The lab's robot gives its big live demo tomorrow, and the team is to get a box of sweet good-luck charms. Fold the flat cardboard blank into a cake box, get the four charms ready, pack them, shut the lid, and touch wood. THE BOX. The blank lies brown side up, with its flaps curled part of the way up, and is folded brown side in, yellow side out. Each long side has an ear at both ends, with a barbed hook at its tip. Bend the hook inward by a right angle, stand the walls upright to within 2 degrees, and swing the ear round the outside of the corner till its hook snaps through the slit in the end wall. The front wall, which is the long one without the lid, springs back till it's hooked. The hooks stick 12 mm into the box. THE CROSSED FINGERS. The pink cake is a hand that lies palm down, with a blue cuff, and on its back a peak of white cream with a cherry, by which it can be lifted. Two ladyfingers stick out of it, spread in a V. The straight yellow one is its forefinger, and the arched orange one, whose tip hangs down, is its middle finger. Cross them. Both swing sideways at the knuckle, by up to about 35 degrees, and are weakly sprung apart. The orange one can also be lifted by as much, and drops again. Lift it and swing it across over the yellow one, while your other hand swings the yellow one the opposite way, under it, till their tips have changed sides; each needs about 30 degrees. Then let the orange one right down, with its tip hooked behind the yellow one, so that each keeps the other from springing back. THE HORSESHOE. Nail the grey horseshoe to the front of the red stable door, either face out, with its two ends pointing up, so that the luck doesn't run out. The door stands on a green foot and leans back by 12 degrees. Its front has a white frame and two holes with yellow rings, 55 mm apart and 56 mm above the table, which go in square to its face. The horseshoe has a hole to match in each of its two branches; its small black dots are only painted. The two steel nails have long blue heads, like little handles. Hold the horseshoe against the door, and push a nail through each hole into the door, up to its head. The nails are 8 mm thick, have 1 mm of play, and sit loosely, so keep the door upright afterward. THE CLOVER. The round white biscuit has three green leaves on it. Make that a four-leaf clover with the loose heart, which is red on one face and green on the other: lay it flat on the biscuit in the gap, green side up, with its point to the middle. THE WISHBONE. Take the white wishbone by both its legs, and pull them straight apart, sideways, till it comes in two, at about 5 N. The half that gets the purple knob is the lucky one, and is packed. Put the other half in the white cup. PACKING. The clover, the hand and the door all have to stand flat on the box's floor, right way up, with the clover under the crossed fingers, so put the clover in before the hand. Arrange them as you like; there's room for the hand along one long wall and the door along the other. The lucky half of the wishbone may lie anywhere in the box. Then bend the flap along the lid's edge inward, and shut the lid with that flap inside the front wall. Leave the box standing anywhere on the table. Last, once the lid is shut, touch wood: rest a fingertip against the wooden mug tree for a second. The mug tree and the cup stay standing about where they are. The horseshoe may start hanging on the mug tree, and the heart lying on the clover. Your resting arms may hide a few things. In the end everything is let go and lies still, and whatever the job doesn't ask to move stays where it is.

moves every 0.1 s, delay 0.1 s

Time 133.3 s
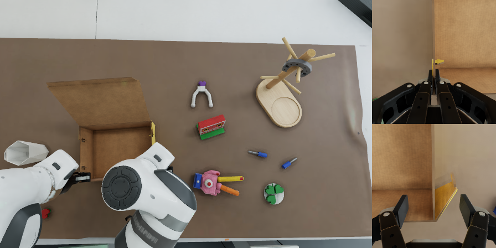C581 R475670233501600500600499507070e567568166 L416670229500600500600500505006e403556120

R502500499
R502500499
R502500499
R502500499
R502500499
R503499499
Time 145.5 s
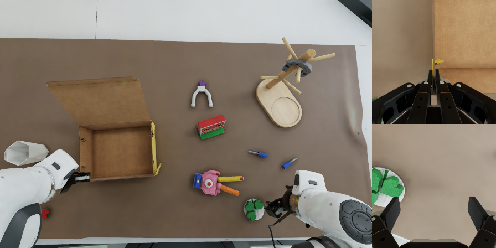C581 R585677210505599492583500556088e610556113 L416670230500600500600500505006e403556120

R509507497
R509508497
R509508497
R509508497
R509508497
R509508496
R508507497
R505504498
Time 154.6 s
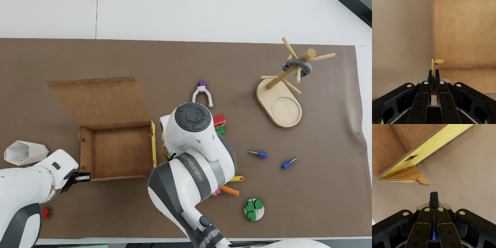C581 R490671240483594471545534583000e571568170 L416670230500600499600500505006e403556121

R501499498
hold
hold
hold
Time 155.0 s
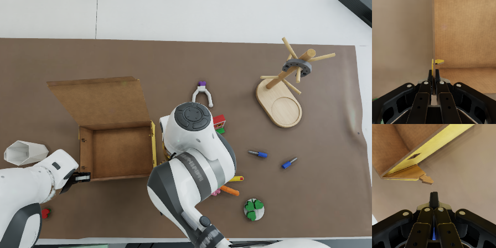C581 R490670239483594470544535583000e571569170 L416670230500600499600500505006e403556121

hold
R497501502
R493501502
R490501503
R487501503
R486501503
R486501504
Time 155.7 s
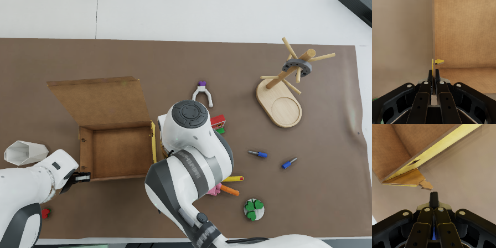C581 R488670240483594469544535583000e570570171 L416670230500600499600500505006e403556121

R486500504
R487500504
R488500502
R488500502
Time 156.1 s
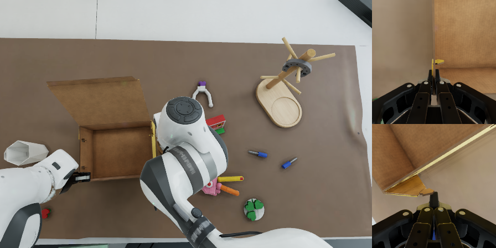C581 R485671241483593469543536583000e569572173 L416670230500600499600500505006e403556121

R488500502
R490499502501502498500
R492500501501502498500
R494500500501502498500
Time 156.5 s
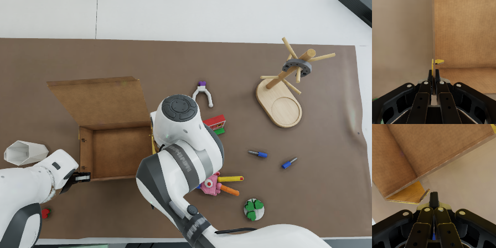C581 R483671242482593469543536583000e568573174 L416670230500600499600500505006e403556121

R496500499
R497500499
R497499499
R497499498
R497500498
R498500498
R498500498
R498500498
R498500498
R498500498
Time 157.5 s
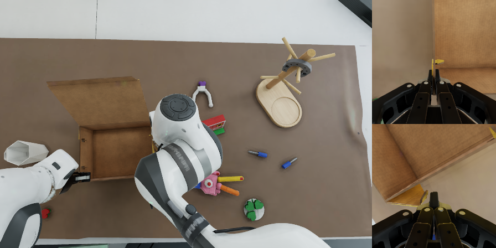C581 R482671242482593469543536583000e567574175 L416670230500600499600500505006e403556121

R498500499
hold
hold
R501501502
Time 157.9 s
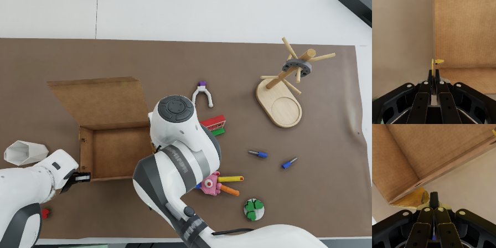C581 R481670242482593469545536582000e567574174 L416670230500600499600500505006e403556121

R501501501
R501501501
R502501501
R502501502
R502501502
R502501502
R502501502
R502501502
R502501502
R501501501
R501500501
hold
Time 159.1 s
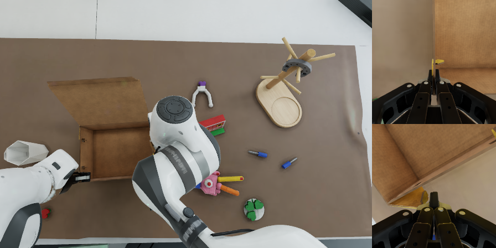C581 R481671242483594469545535582000e567574174 L416670230500600499600500505006e403556121

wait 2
R500500499
R499500497
R498500494
R498500492
R498500493
R498500493
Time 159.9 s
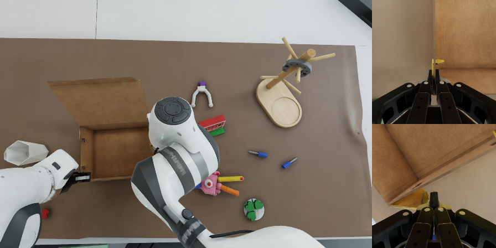C581 R481671241484594470545534582000e567574174 L416670230500600499600500505006e403556121

R499500494
R499500495
R499500495
R500500495
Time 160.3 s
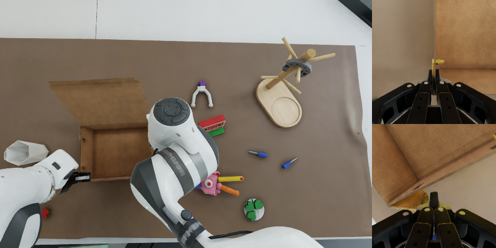C581 R481671241484594470545534582000e566574174 L416670230500600499600500505006e403556121

R500500495
R500500495
R500500495
R500500495
R500500496
R501500496
R502499497
R502499498
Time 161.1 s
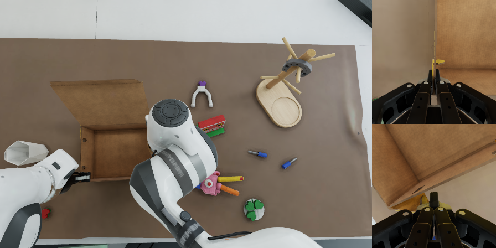C581 R480671240484594470545534582000e566574174 L416670230500600499600500505006e403556121

R503498498
R503498498
R503498498
R503498499
R503498499
R503498499
R503498499
R503498499
R503498499
R502498499
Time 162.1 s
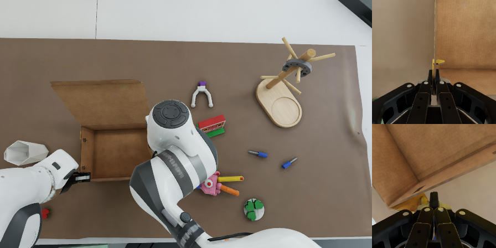C581 R480671240484594470545534582000e567573174 L416670230500600499600500505006e403556121

hold
hold
hold
hold
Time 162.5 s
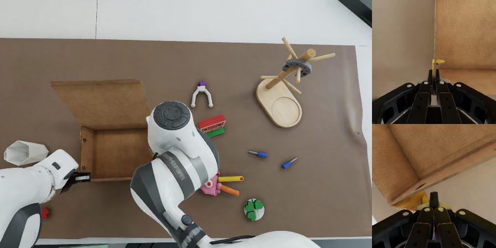C581 R481670239484594470545534583000e567573173 L416670230500600499600500505006e403556121

R500501502
R503500507
R507499511
R508491512
R507483511
R506474509
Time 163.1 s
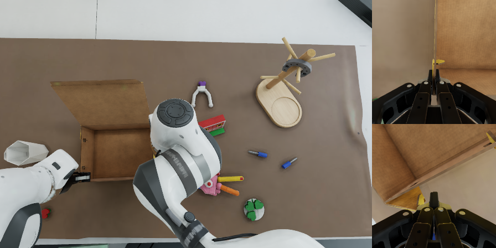C581 R482670241484594471546534582000e568572173 L416670230500600499600500505006e403556121

R505468507
R503474505
R502483504
R501492503
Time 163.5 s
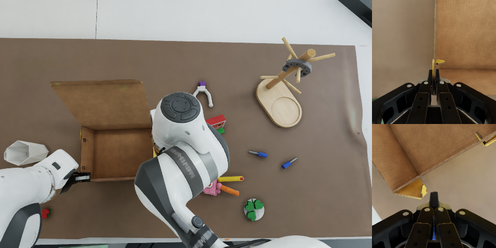C581 R484663243483594471546534582000e569571172 L416670230500600499600500505006e403556121

R501498503
R500499504
R499501505
R498502505
